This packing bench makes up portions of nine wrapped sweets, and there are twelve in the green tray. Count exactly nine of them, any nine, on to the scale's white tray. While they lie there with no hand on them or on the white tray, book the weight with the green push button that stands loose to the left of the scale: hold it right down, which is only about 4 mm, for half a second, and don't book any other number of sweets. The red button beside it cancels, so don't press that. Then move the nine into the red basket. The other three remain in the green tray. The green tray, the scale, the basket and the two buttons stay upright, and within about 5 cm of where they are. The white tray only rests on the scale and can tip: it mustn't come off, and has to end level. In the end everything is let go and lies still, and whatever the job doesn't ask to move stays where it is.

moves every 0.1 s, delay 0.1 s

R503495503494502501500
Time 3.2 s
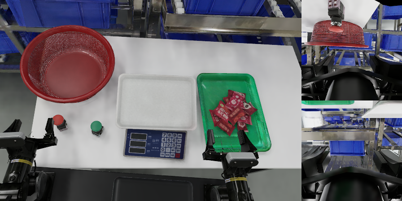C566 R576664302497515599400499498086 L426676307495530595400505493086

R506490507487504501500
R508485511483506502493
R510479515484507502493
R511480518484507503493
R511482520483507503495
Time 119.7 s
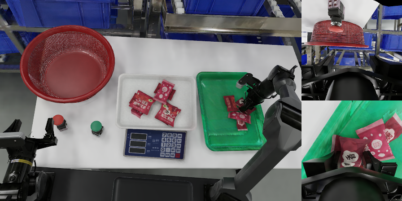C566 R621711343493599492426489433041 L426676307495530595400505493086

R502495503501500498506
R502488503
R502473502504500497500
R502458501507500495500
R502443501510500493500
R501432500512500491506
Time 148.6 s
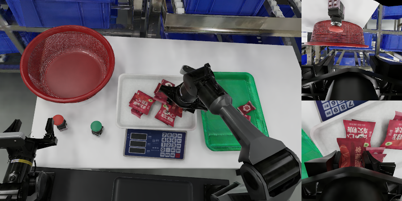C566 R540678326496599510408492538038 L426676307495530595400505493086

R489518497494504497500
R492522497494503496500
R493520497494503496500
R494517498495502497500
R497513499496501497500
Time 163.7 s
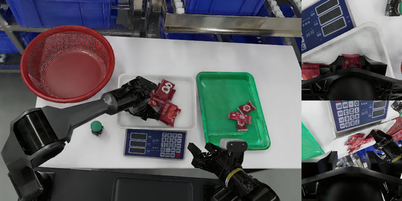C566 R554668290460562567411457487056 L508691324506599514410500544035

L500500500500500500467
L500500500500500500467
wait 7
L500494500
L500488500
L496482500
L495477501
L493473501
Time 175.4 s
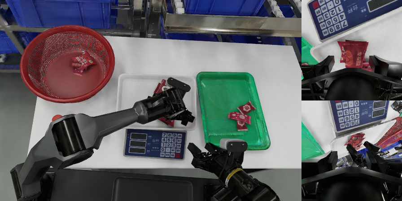C566 R554668290460562567411457487056 L536683323515595526410503543084

L499502504502501502500
L500509502
L500515501
L500513501
L501513501500500501500
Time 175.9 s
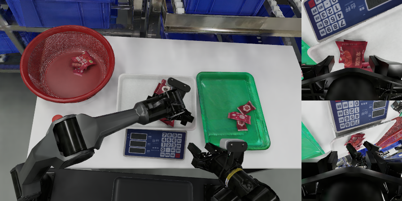C566 R554668290460562567411457487056 L536685324514595527410501543084

L501512501
L501512501500500501500
L501512501
L500513501500501502500
L500513500
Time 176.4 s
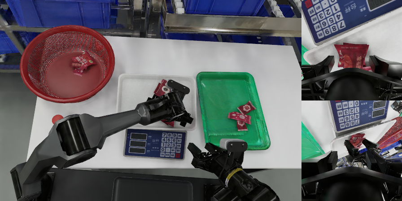C566 R554668290460562567411457487056 L536689324513595527410500543084

L500510500
L500507500
L500504500
L500504500
L500504500
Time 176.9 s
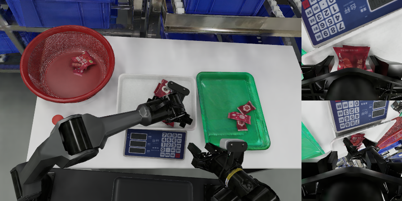C566 R554668290460562567411457487056 L536691324512596527410499543084

L499504500
L499503500
L499503499
L499503499
L499503499
L499503499
L499502499
L499502499
L499502500
L499502499
L499502499
L499502500
L499502500
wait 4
L499500500
L499498500
L499498500499500500460
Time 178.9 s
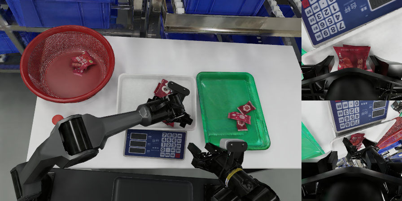C566 R554668290460562567411457487056 L536691324513595528410499544084

L499498500499500500460
L498499500499500500460
L499499500500500501460
L498499499499500501460
L498499500499499501460
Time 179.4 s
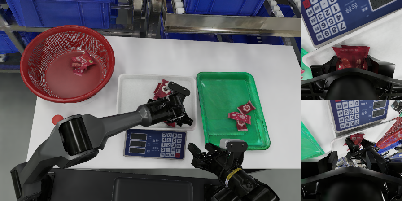C566 R554668290460562567411457487056 L537691324513595528410499544058

L499492500
L500486500
L499466500502500496490
L501447500505500491490
L504451501505500490490
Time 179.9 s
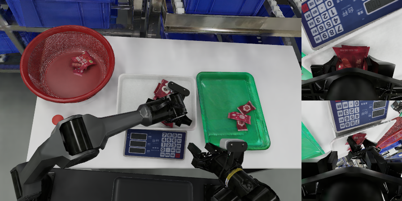C566 R554668290460562567411457487056 L534688323510596527411497545058

L505461502504499491490
L505475502503499493490
L506480502503499494490
L507480503503499494490
L507480503503499494490
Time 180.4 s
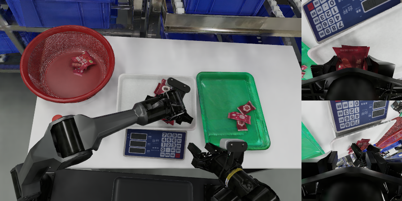C566 R554668290460562567411457487056 L534682323513595528411499545058

L506483503502499494490
L504488502502499496490
L503494501
L503498501
L502499502
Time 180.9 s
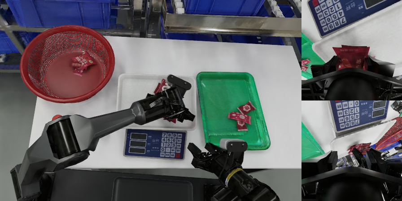C566 R554668290460562567411457487056 L535678323516594530410502544058

L502499501
hold
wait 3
L487501507
L473501512500498501490
L463501516
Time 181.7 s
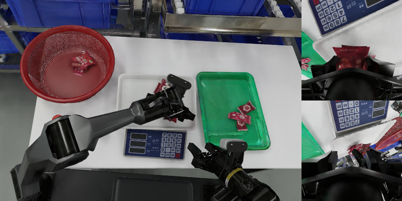C566 R554668290460562567411457487056 L534677324517594530410503543058

L459501518499497501490
L459501518
L460502516498498501490
L461504515498498501490
L461505514498497501490
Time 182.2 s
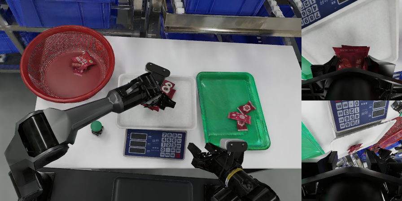C566 R554668290460562567411457487056 L516676334515594532408502539058

L461505514497498501490
L462505514497498501490
L462506514497498501490
L462506514497498501490
L462507513497498501490
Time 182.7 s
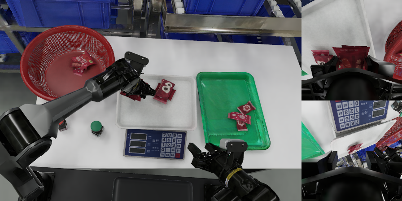C566 R554668290460562567411457487056 L502675341513594532406501535058

L462507513497498501490
L463507513497498500490
L463508514497498500490
L464508514497497500490
L464508514497497500490
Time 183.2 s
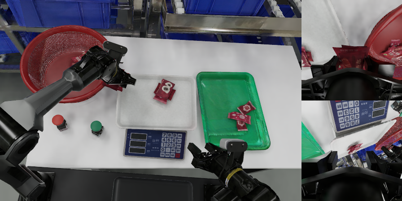C566 R554668290460562567411457487056 L485674349511594532405500531058

L464508513497498500490
L464508513497498500490
L464508513497498500490
L465508514496498499490
L465508514496498499490
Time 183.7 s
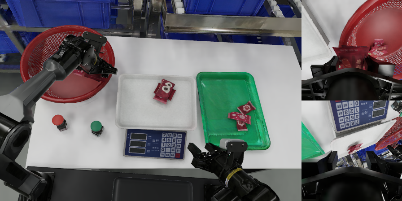C566 R554668290460562567411457487056 L469674357508594532404499527058

L465508514496498499490
L466511514496497499490
L466514514495497499490
L468519514495498499490
L469524514495498499490
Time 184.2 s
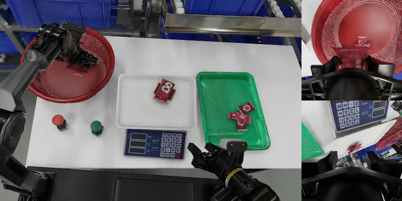C566 R554668290460562567411457487056 L451674365506595532403498522057

L475533512496498498490
L481540511497498498490
L490546508497499497490
L496552504497500497490
L501551501497500497490
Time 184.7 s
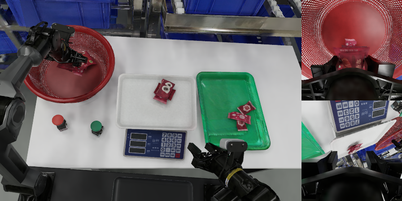C566 R554668290460562567411457487056 L442685370504595531402498521057

L503545500497499497490
L504538499498499497490
L504527499498499497490
L503524498498499497490
L503523497497499497490
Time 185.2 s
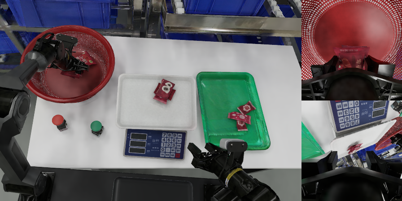C566 R554668290460562567411457487056 L442697370505595531402498521057

L503524497497499498490
L503523496497498498490
L503521496497498497490
L503520496497498497490
L503520496497499498490
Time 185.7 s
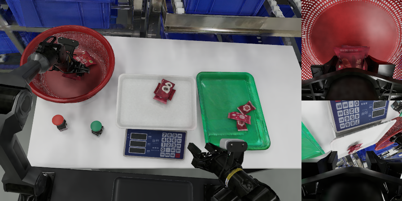C566 R554668290460562567411457487056 L442702371505595530402499521057

L503519496497499498490
L503516495497499498516
L503514495498499498516
L503512495498499498512
L502511495497499498500
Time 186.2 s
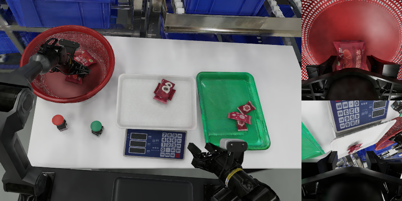C566 R554668290460562567411457487056 L442704371505595531402498521071

L502511495497499498500
L503511495497499498500
L503509495497499498500
L502506496498499498500
L501503498
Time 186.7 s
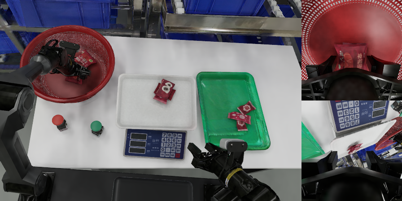C566 R554668290460562567411457487056 L443706370506596529402500521071

hold
hold
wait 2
L500476500
L500453499
L501434498
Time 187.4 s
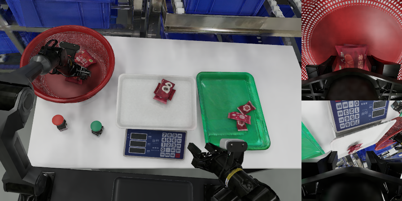C566 R554668290460562567411457487056 L443703369507596527402501521071

L502424499
L515434495501500500500
L527446490501502500500
L538467488
L542481488501504501500
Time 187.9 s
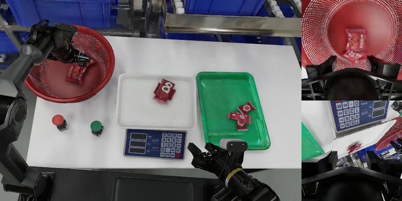C566 R554668290460562567411457487056 L448681369509595529402502521071

L543489489501503501500
L542492490502503501500
L542493490502503500505
L541492490503503500505
L541492491503503500500
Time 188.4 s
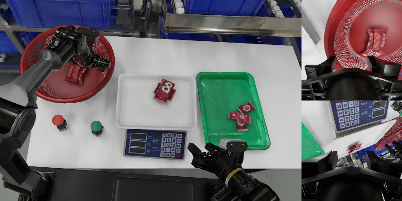C566 R554668290460562567411457487056 L468679363511595528404503526076

L542492492504503500500
L543492493504503500500
L543493494504503500500
L543495495504503500500
L543496494504503500500
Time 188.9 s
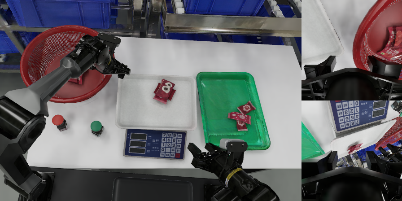C566 R554668290460562567411457487056 L484678358513595530405503531076

L543496494503503500505
L543495495504504500505
L542495494504504501500
L541495493503503501500
L541495492503503501500
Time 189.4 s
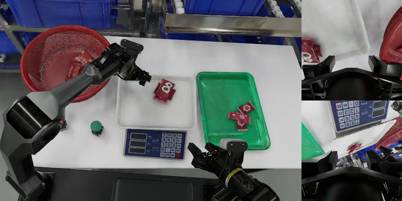C566 R554668290460562567411457487056 L502678354516594532407504536080

L541494492503503501500
L541494492503503501500
L541493492504503501500
L540492492504503501505
L540492492504503501505
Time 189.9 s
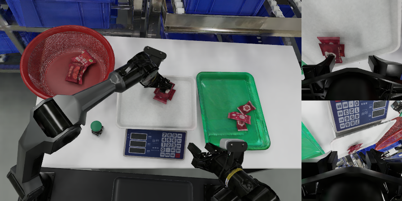C566 R554668290460562567411457487056 L520679349518593532409504540082

L535499493503503502500
L529505495502502503500
L517504498502501503500
L506497500502500502500
L500489502503499501500
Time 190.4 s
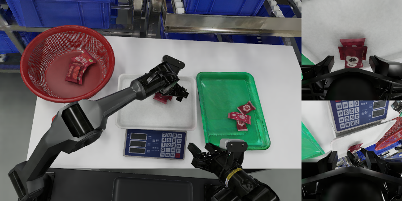C566 R554668290460562567411457487056 L534685345517594530410502544085

L498485503504499501500
L498485503504500500500
L498486502504500500500
L498487502504500501500
L499496502503500501500
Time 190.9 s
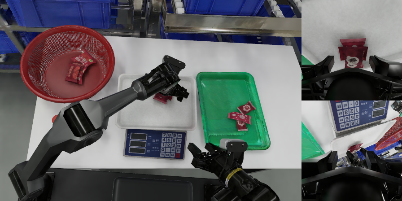C566 R554668290460562567411457487056 L534685346516594531410502544085

L500503501501500501500
L501508501
L500508501
L501512501
L501513501500500501500
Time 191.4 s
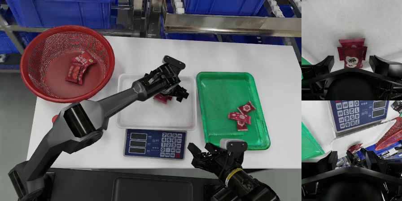C566 R554668290460562567411457487056 L533685346516594532410500544085

L501513501
L501513501
L501513501499500501500
L501513501
L501510500
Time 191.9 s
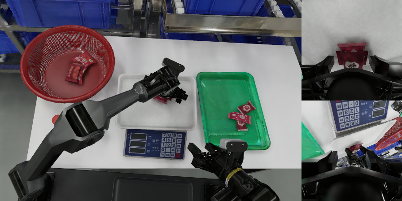C566 R554668290460562567411457487056 L533689346514594531410499544085

L501506501
L501504501
L500504500
L500504500
L500504500
L500504500
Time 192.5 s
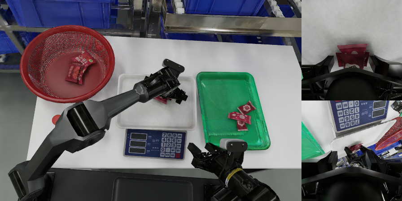C566 R554668290460562567411457487056 L534691346515594531410500544085

L499503500
L499503499
L499503499
L499503499
L499503499
L499503499
L499502500
L499502500
L499502499
L499502500
L499502500
L499502500
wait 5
L500503500
L500505500
L499505500
L499505500
L500505500
L500505500
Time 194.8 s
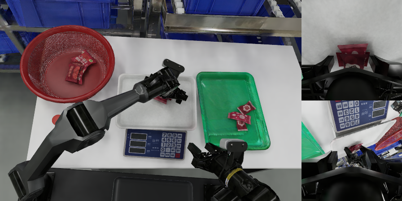C566 R554668290460562567411457487056 L534691346515594531410500544085

L499505500
L499505500
L500504500
L500504500
L499504500
L500504499
L500504500
L500504500
L499504500
L500501499
L500498499
L499498500500500501460
L499499500500500501460
L499499500500500501460
L499499500500500501460
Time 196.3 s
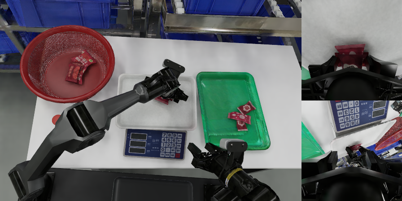C566 R554668290460562567411457487056 L534691346515594531410500544064

L498499500499500501460
L498499500499500501460
L498493500
L499486499
L499467499503500497490
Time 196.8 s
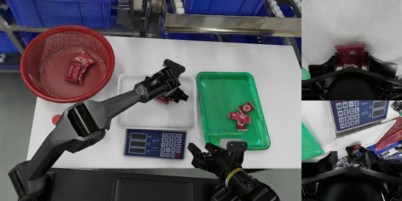C566 R554668290460562567411457487056 L534691346514594531410499544064

L499448498506500493490
L501451500506500492490
L503457503506500492490
L504468503505500493490
L505474503504500494490
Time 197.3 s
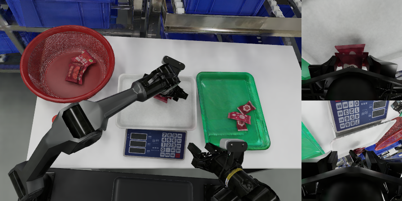C566 R554668290460562567411457487056 L532684345514594531410499544064

L505475503504500494490
L505474503505500494490
L505477503504500495490
L504484503503500496490
L503492503502500497490
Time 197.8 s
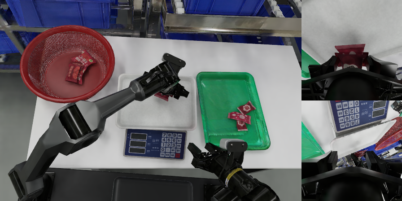C566 R554668290460562567411457487056 L533679345517593533410501544064

L502498501
L502500501
hold
hold
hold
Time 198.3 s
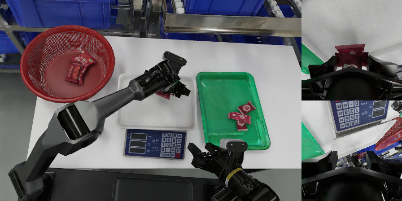C566 R554668290460562567411457487056 L534678346519592535410502544064

hold
hold
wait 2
L487500501500499500490
L473500502499498501490
L463499503499497501490
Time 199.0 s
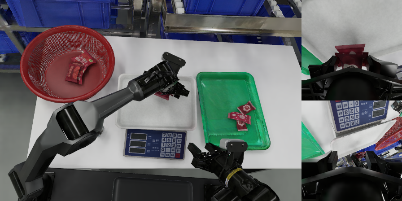C566 R554668290460562567411457487056 L530679345518592534410502544064

L459498505500496500490
L458499505500497500490
L459501504500497500490
L459502504
L460503503499498501490
